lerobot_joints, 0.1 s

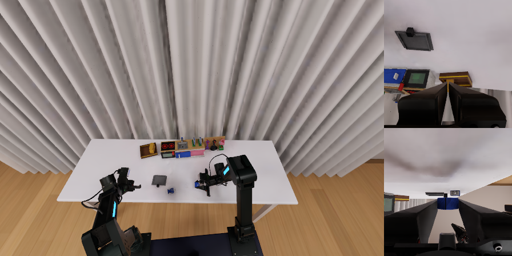R joints 7 122 44 5 -57 -70, 294 -57 38, 4 86 -51, -100 5 0, 30. L joints 27 69 31 -18 27 25, 285 312 154, 64 -18 -74, 14 98 -12, 0. Camera -112 -5 1016, 68 -4 -73, -6 -100 0
{"right_j1.pos": 7.1, "right_j2.pos": 121.9, "right_j3.pos": 43.8, "right_j4.pos": 5.0, "right_j5.pos": -57.1, "right_j6.pos": -70.0, "right_grip.pos": 35, "left_j1.pos": 27.0, "left_j2.pos": 69.2, "left_j3.pos": 30.9, "left_j4.pos": -17.5, "left_j5.pos": 27.0, "left_j6.pos": 25.0, "left_grip.pos": 0}

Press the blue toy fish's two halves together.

{"right_j1.pos": 13.7, "right_j2.pos": 124.1, "right_j3.pos": 46.1, "right_j4.pos": 10.0, "right_j5.pos": -55.9, "right_j6.pos": -64.0, "right_grip.pos": 20, "left_j1.pos": 27.0, "left_j2.pos": 69.2, "left_j3.pos": 30.9, "left_j4.pos": -17.5, "left_j5.pos": 27.0, "left_j6.pos": 25.0, "left_grip.pos": 0}
